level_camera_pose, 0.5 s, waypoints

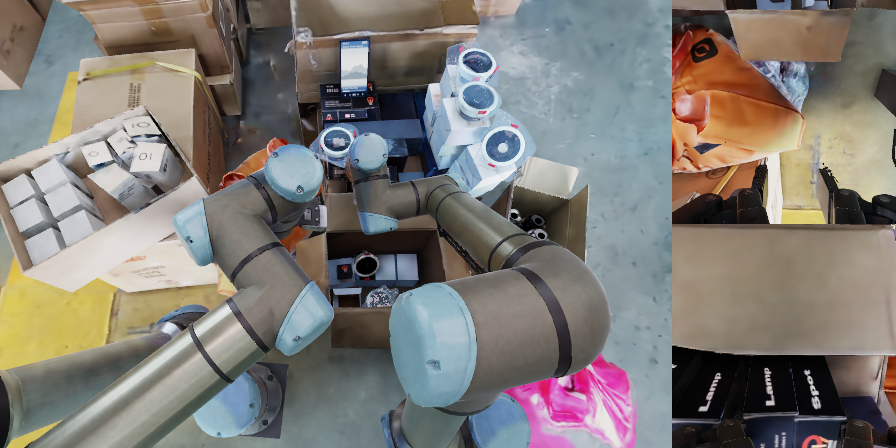R 63 878 519, -2 93 37, -100 -1 -4, 54. L -141 702 266, -29 96 5, 5 7 -100, 38. Camera 1268, 1 92 40, 100 -1 0
R516719380498593537400499496054 L465676317471596505505507400038

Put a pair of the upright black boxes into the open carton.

R516700370498587550400500497053
